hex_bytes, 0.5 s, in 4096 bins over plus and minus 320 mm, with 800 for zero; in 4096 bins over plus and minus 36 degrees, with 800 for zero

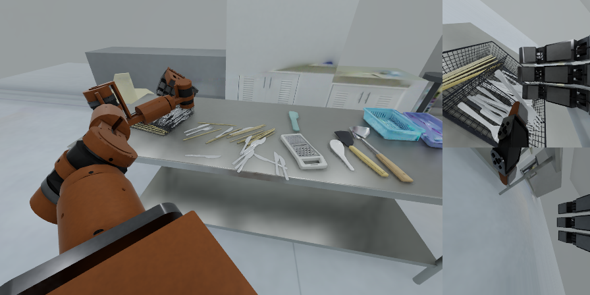R 644 739 -117, 39 81 45, -71 -5 70, 114, tips -129 -30 147, -227 -163 111, -204 -195 108, -176 -221 95. L -273 409 1039, -45 88 -14, -85 -37 39, 13, tips -133 69 119, -118 90 116, -86 107 114, -62 131 104. Base. Head 53 35. Camera 513, 0 57 82, 100 0 0

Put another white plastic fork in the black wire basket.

8008008008008008000008008008008008008008008008008008008007D47C989A806805804E61800800800800800800800800800800800800800800800800800
